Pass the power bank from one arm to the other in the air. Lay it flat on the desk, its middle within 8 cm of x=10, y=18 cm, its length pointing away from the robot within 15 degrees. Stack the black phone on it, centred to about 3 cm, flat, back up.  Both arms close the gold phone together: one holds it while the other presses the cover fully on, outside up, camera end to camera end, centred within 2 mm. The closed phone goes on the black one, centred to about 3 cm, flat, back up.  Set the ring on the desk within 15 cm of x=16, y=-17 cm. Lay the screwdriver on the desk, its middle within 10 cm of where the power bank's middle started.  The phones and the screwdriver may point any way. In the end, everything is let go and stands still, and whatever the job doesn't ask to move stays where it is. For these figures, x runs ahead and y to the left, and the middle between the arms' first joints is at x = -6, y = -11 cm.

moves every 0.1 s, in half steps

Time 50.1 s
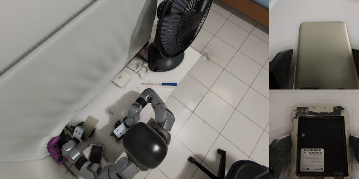C574 R476719244450575456433499574080e520690297 L428720256538560570588501452080e449686199

R501504501501500499483 L503512492496500498492
R501502504501500499486 L503512492496500498495
R500502506501500499486 L503512492
R501502504501500499486 L502512493
R500502506 L502512493494498497500
R498502504 L503512492494498497490
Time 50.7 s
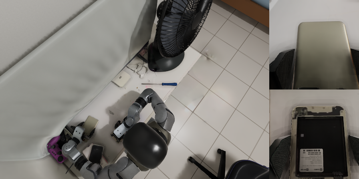C574 R476719244450575456433499574078e520690297 L428720256538560571588501452078e449686199

R498502504 L502512493
L503512492
L503512492
L502512493
L503512492
L503512492
L503512494
L503512492
L503512492
L503512492
L503512492
L503512492
L510484496
L520454501
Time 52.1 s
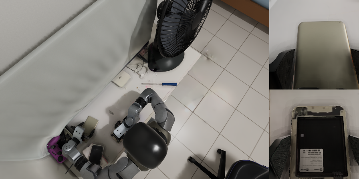C574 R476719244450575456433499574078e520690297 L428719255537562569588499453077e449686197

L527428508
L521434516
L517440515507502502490
L512442513507500502490
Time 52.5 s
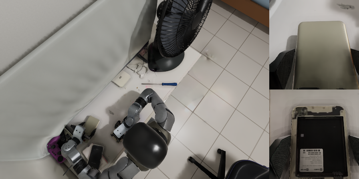C574 R476719244451575456433499574078e520690297 L432711256538563568588497453077e448682193

L500450500506486503490
L489466491506470503490
L482476484506460503490
L481474485507460502490
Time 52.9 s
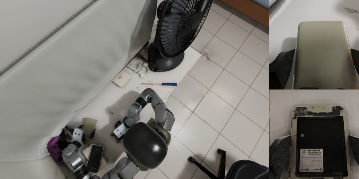C574 R476719244451575456433499574078e520690297 L431709253525564573596496471077e451679186

R494488508 L478472485508460503490
R488474514 L476472484508458503490
R487470512 L476472484507458504490
R486470502 L476470484507458504490
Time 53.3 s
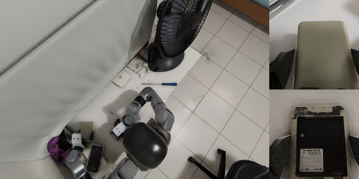C574 R476718247452577458433498574078e518688298 L427708248505564576600496497077e455677180

R460476507493516504490 L475470485506460506490
R436480522494530506490 L476470484506462506490
R439482520494528506490 L482474490506472506490
R434482518493532507490 L480476488506472506490
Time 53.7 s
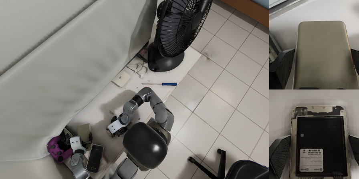C574 R468718252447578466444498583078e516687297 L424707244487565575598498519077e458677176

R426482524493538507490 L478478485507468504490
R439482517493530507490 L483482488506474503490
R439482520494532506490 L483480485504472504490e510500490
R431480524496538507490 L481482483504466504490e512504492
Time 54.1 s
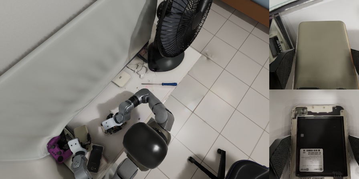C574 R459718256441578477461497592078e513687295 L422706241473564572593499536077e460678174

R421480528494548508490 L479484478504460502490
R424480531496550507490 L477480478506458503490
R429480529496550507490 L478484474503456503490
R431480529496550507490e468510461 L479486473501456501490
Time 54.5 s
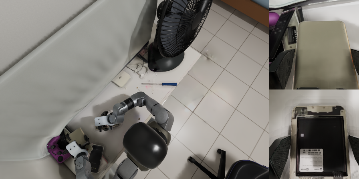C574 R448718261437577495488496599078e507688290 L418705237454564562580499560077e462681173

R438482528494550508490e470512457 L488488481501474501490
R443482530496552507490 L493488493503488503490
R447482534498552507490 L497490500
R451482527497552506490 L499492501
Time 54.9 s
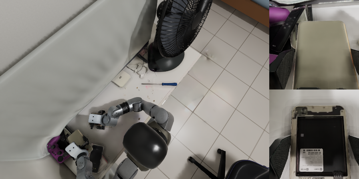C574 R440718266438577514517496599078e502689283 L417704235449564558575500566077e463682174

R454482524498552507490 L499492501
R460484522498552507490 L499492501
R465484522498550507490 L499494501
R470484520498550507490 L499496501
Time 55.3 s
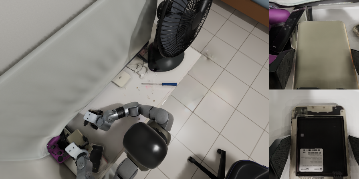C574 R434717269445577532545496589078e498687276 L417703235449563558575500566077e463682174

R473486518498550507490
R477488514498550507490
R484494509498536507490
R489500505500520508490
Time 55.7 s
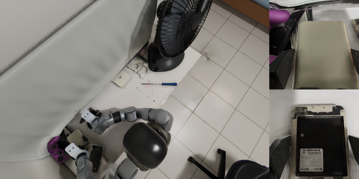C574 R432718271454577544565496576078e494685270 L417703235448562559575500566077e463682174

R490500501501510507490
R489498494501504507490
R490500490500502506490
R492502491
